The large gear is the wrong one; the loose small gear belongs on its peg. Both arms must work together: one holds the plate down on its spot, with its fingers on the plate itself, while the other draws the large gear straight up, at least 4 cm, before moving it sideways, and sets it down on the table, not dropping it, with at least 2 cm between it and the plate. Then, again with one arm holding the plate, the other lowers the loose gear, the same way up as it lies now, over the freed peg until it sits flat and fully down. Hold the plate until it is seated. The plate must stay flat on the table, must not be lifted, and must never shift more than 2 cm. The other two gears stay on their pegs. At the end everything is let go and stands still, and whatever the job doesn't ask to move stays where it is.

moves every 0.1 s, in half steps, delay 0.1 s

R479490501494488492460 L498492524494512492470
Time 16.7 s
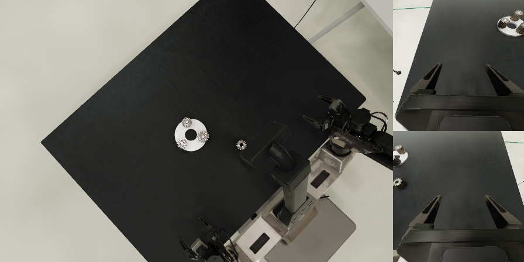C582 R606759311433549556565502576101 L488759194436549559570506571101

R458478502489476487460 L499482549489524485470
R439474504485470484460 L498480569486530480483
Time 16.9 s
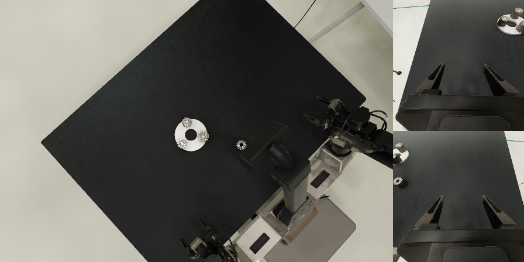C582 R604758311432552552562502579077 L488758196440553560573506568081

R433478505484468482460 L496488575484532480500
R434486511486470480460 L491496572481526483500
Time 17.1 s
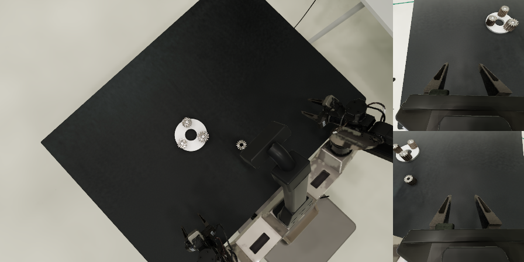C582 R598754311428557540551503586047 L488756204451558565581503558072

R432490510488470483462 L494500575483528484500
R432496508488472483478 L504504579485530486500
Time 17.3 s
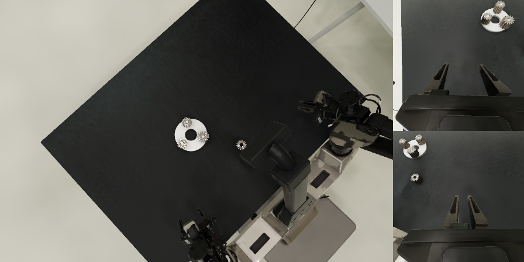C582 R591752312428562530542504591014 L486755210458564564585504552072

R427498503489470485496 L518508589490536483500
R416500488486462490500 L511512583491532487500
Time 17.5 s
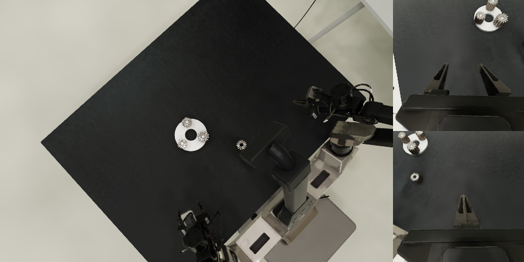C582 R585751313429566522534505594000 L487755218469568566591501542072

R425508503491470487500 L504514577490526491500
R427510503493472488500 L505516575489524493500
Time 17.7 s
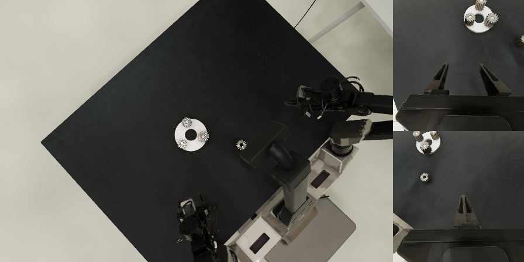C582 R577751312428569510521508597000 L488756225478571567595499532072

R427512503494474490500 L510516578491526494500
R427514497494472492500 L512518577493526494500
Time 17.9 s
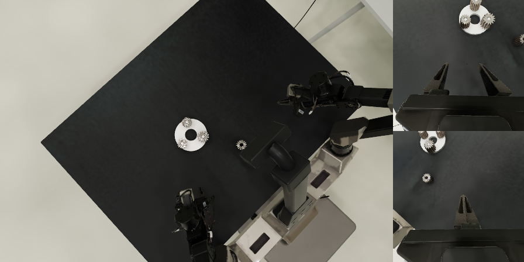C582 R570751312430571503513509599000 L488757232484573567597499524072

R427516495494472492500 L514520577495524495500
R428518493493472494500 L517522576497524495500
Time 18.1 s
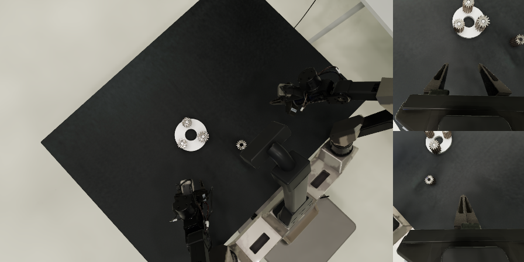C582 R563752312431573495504510599000 L489758240491574566599498516072

R426518492495474497500 L521522577497524495500
R428522491495474497500 L521522575497522497500
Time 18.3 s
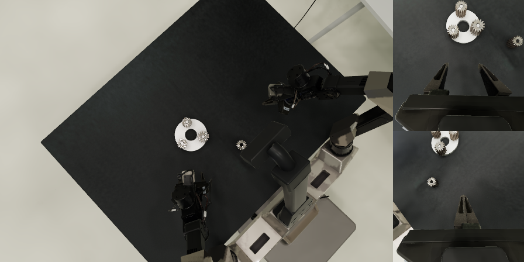C582 R556753311433573487494512599000 L490760247497575566600497508072

R429522489496474499500 L521522575499524498500
R429524487496476499500 L524524574500522498500
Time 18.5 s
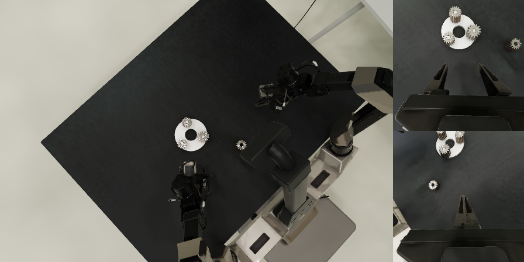C582 R550754310434573480485513598000 L492761254502575566600497501072

R428524485496476499500 L524526574500520500500
R428526483498476501500 L525526574502520500500
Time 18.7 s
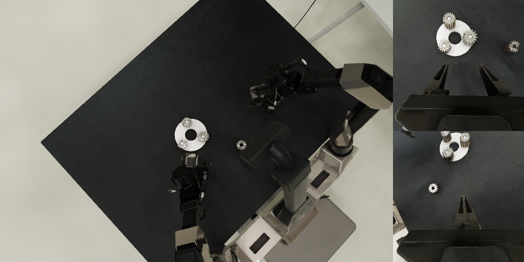C582 R543756309436573474477514596000 L493763261507575566600497494072

R430526483497476503500 L525524574504520501500
R432528482497476503500 L526524572504520501500
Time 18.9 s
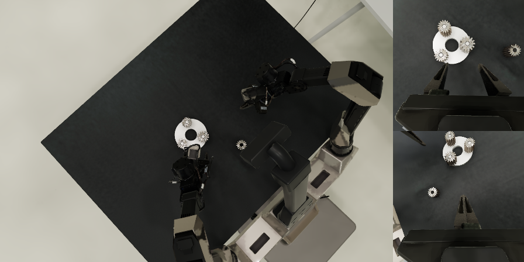C582 R536757307437571469469514594000 L495765268510574566599498487072

R430528481497478503500 L527524574504520501500
R431530479499478506500 L525520566506516501500
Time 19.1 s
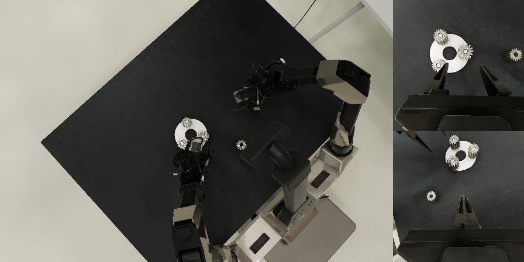C582 R530759306439570463461514591000 L497767275514573567598499481072

R431530477498478508500 L522520555504514501500
R433530478498480508500 L515512532502508500500
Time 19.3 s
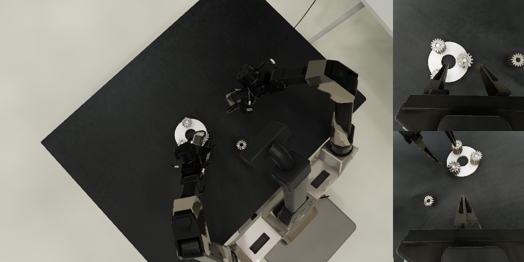C582 R523761304440568459454513588000 L499768281517572568597500476072

R433530478500480508500 L509506514
R434532476500480510500 L505502503
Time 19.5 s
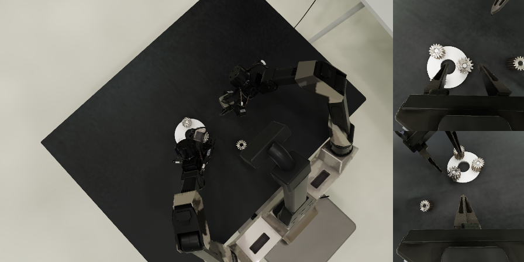C582 R516763302441566454448512585000 L500769284518571568596501474072

R436530474500482510500 L504498501
R459524484501488506500 L504498501
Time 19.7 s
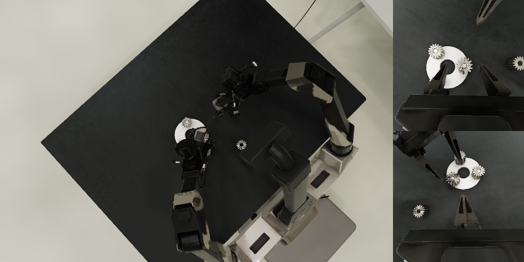C582 R510765300441564451442509581000 L500769284518571568596501473072

R466520486501490506500 L503498503
R466516488500490508500
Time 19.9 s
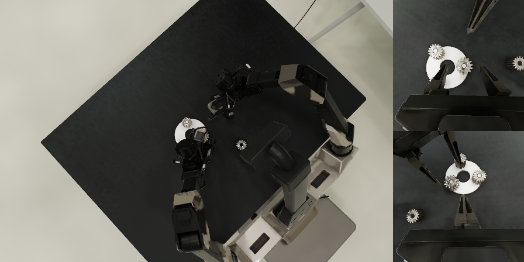C582 R506767298442563448439508579000 L500769284518571568596501473072

R464514485500490508500
R472516487501492506500
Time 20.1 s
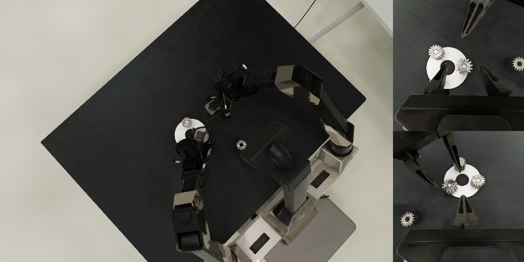C582 R503768297441561447436505577000 L500769284518571568596501473072

R483510492501494502500
R487508495501496502500
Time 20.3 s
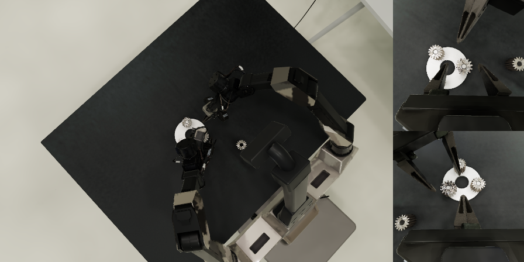C582 R501770296442560445434504575000 L501769284518571568596501473072

R485504494501496504500
R483506494501496506500
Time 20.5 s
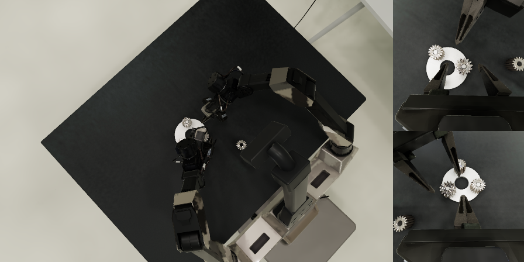C582 R500770296442560445433504575000 L501769284518571568596501473072

R483506494501496506500
R485508494501496504500
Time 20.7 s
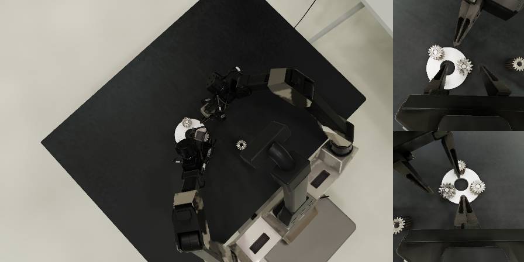C582 R498770295442559444432503574000 L501769284518571568596501473072

R483506494501494504500
R489504495
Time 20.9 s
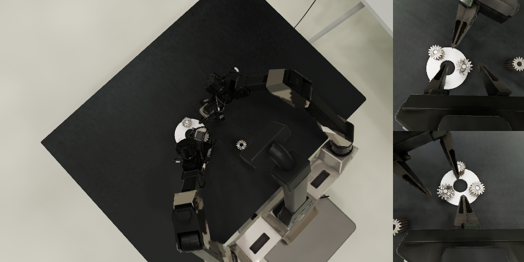C582 R497771295441559444431501573000 L501769284518571568596501473072

R495504497
hold
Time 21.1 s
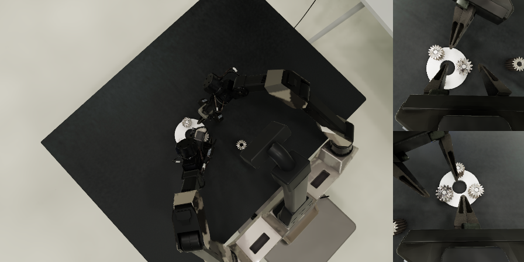C582 R496771295442558443431501572000 L501769284518571568596501473072

hold
hold
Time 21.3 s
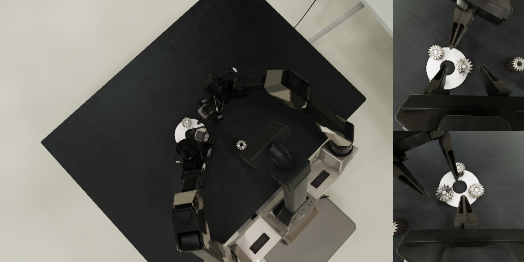C582 R496771295442558443431501572000 L501769284518571568596501473072

R500518498 L504524501
R504538499 L508546502
R506554499 L507564496
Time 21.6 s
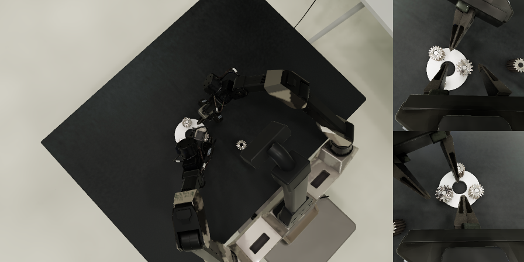C582 R496772294441557443430500572000 L501771285518570569596501474072

R508560502 L504568493
R505548503 L499550496
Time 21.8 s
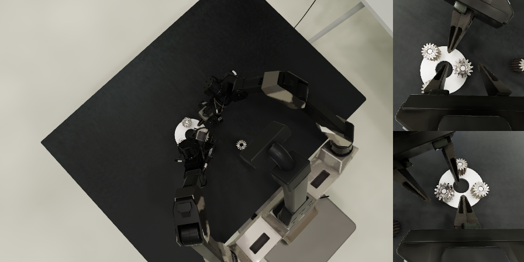C582 R496777293442557443430500571000 L502776285519570569596501473072

R503538505 L497538495
R501528504 L497518497
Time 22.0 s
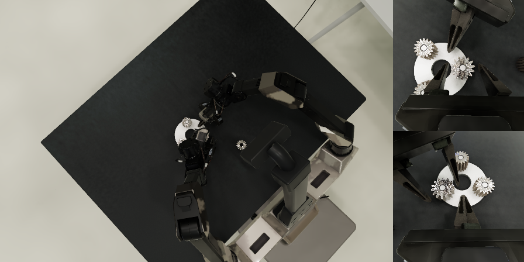C582 R496781293442558443430500571000 L502780285519571568596500473072

R501526506 L495510495
R503518505 L495504497500500500460
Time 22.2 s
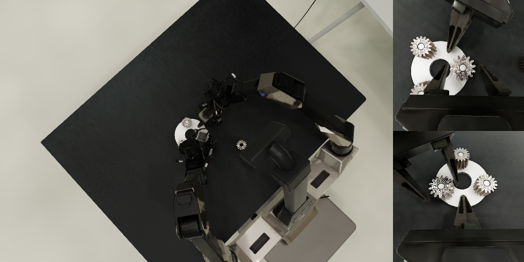C582 R496783293442558443430500571000 L503782285519571568596500473072

R503512505 L495502497500500500460
R503508505 L495502497500500500460
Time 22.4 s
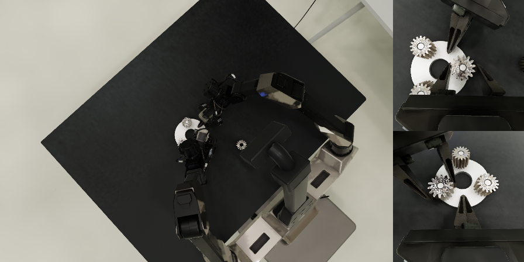C582 R496784293442557442430500571000 L502782285519571568596500473054

R503508505 L499502498500500500460
R503508505 L499502498500500500460
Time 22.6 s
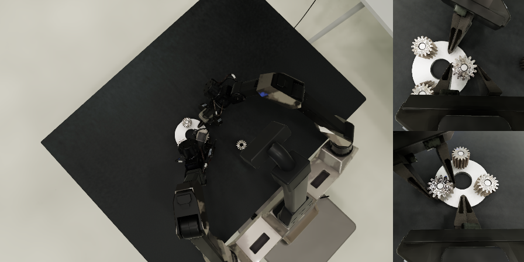C582 R496784293442557442430500571000 L502782285519571568596500473050

R502508507 L499502498500500502460
R503508505 L499486504502500500490
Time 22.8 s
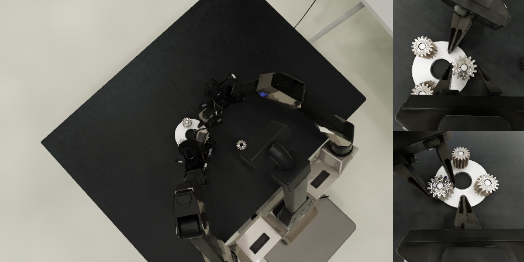C582 R496784293442557442430500571000 L502782285519570568596500473050

R503508505 L500468510506500501490
R503506503 L500460510506500501490
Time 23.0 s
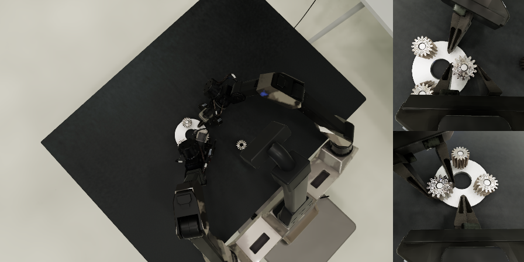C582 R496784293441557442430500571000 L502782285519571568596500473050

R503506503 L499452512508500500490
R503506503 L499444514510500500490
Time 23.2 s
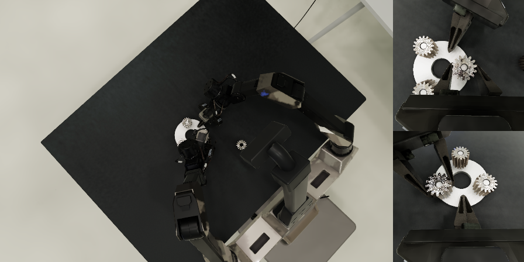C582 R496784293441556442430500571000 L502780284519572567596500473050

R503506503 L498444516510500500490
R501506502 L500452516508500500490
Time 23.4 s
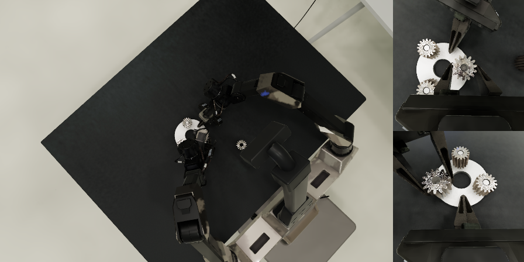C582 R496784293441556442430500571000 L502778284519571567596500472050

R501506502 L498456516510498500490
R501506502 L498456516510498500490
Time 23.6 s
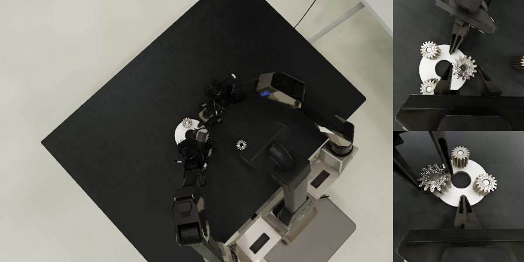C582 R496784293441556442430500571000 L502776284519571567596501472050

R501504502 L498456516510498500490
R501504502 L500458516510498500490
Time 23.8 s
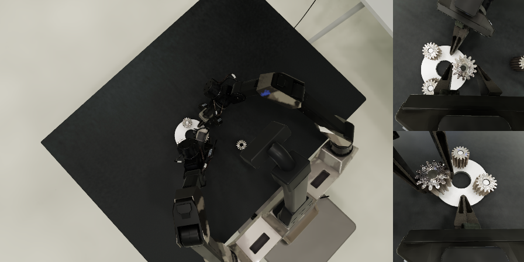C582 R496784293441556442430500571000 L502774284519571568596501472050

R501504502 L500460516510500500490
R502504500 L500466510502500499490
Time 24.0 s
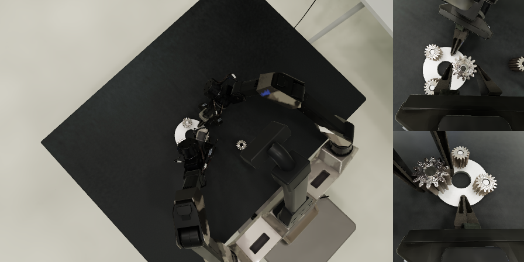C582 R496784293441557442430500571000 L502773284518571568596501473050

R502504500 L499470504496498499490
R502504500 L498472508
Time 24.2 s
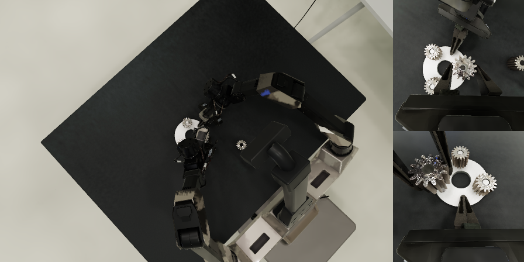C582 R496784293441557442430500571000 L502772283519573566596500472050

R502504500 L501472513506500499490
R502504500 L501474515509500498490
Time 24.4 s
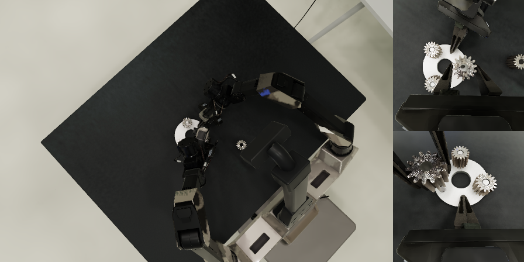C582 R496784293441557442430500571000 L502772283518574564596500473050

L501474515509500498490
L499474514508498500490
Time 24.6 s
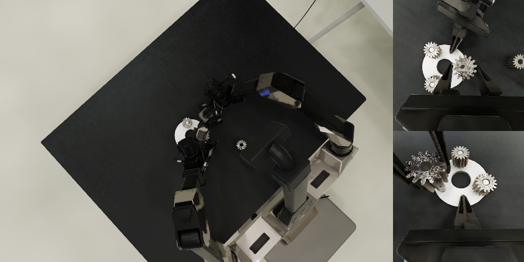C582 R496784293441557442430500571000 L502772283519574564596499472050

L497476514508498500490
L499480512508500500490
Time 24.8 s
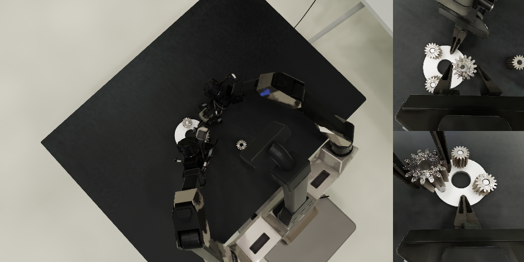C582 R496784293441557442430500571000 L502771284519574565596500473050

L500488508
L499494504
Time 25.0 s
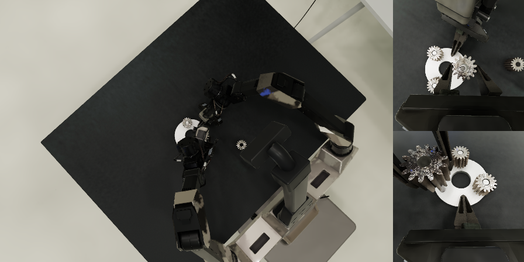C582 R496784293441557442430500571000 L502769284519572567596500473050

hold
hold
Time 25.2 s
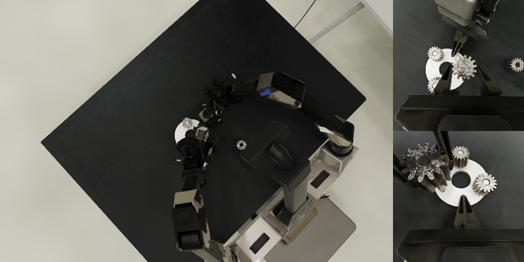C582 R496784293441557442430500571000 L502769285519572567596500473050

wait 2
R502504500 L515500481
R502506500 L530500462
R502506500 L543502442
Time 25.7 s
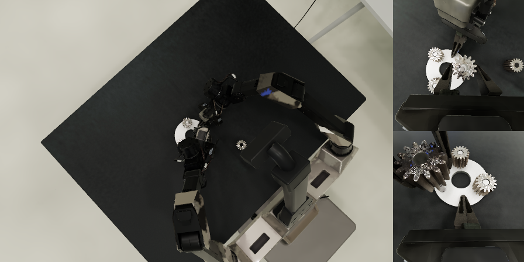C582 R496784293441557442430500571000 L503768283518571568596501473050

R500508500 L544504437
R502508500 L544504438
